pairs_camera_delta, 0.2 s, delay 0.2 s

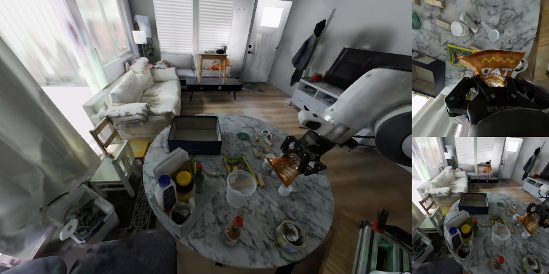R 298 109 496, -26 70 66, 34 71 -62, 57. Camera 601, 5 -78 -63

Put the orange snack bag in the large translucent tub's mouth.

position x=-76 y=+11 z=-4 rotation rx=-5.0 ry=+16.1 rz=+14.6 grip=+1
